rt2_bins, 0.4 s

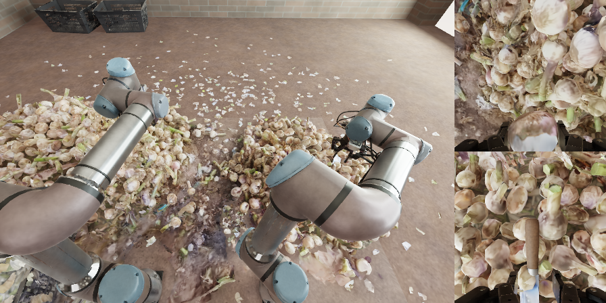R 479 -595 237, -1 0 -100, 57 82 0, 45. L 628 296 328, 23 4 -97, 44 89 14, 59. Camera -67 -54 964, 63 -2 -78, -2 -100 1

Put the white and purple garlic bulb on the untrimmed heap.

0 128 128 128 128 128 128 126 120 146 152 130 123 133 202
